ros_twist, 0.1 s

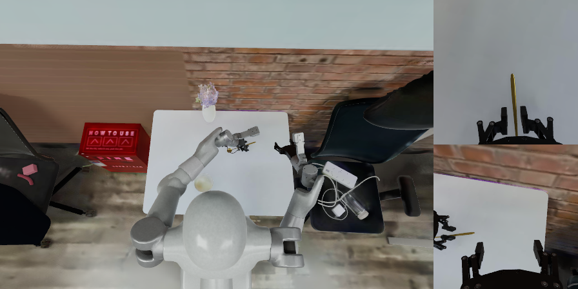R 463 -325 166, 78 21 -58, 26 -96 0, 71. L 506 -151 19, 20 -54 -82, -94 -35 0, 19. Camera 47 7 1317, 33 1 -94, 2 -100 0

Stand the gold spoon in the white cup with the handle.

right_twist: {linear: {x: 0.000, y: 0.000, z: 0.000}, angular: {x: 0.00, y: 0.00, z: 0.00}}
right_gripper: {position: 0.071}
left_twist: {linear: {x: 0.002, y: 0.003, z: -0.017}, angular: {x: 0.00, y: 0.00, z: 0.00}}
left_gripper: {position: 0.018}
